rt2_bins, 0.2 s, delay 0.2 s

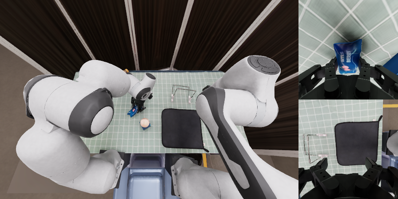R 336 -250 324, 3 -1 -100, -100 -1 -3, 85. L 373 134 25, -39 32 -86, -63 -78 0, 43. Camera 121 4 858, 38 4 -92, 10 -99 1

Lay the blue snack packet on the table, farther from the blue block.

0 128 128 128 128 128 128 0 128 128 140 128 128 128 246
